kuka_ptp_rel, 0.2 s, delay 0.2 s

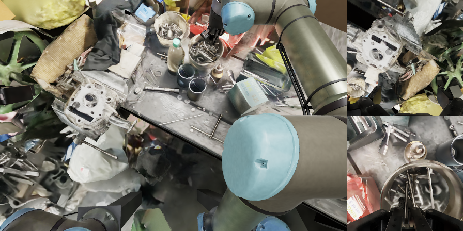R joints 87 -62 78 -107 -90 -35, 684 -181 156, -1 0 -100, -53 85 0, 7. L joints 73 -127 111 -103 -82 -16, 372 336 426, 49 0 -87, -2 100 -1, 87. Camera 194 15 815, 28 -4 -96, -4 -100 3

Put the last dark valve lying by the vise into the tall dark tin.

R: PTP_REL {A1 -0.01, A2 -0.08, A3 0.24, A4 -0.22, A5 0.01, A6 0.46}
R: GRIP(21.9)
L: GRIP(87.6)
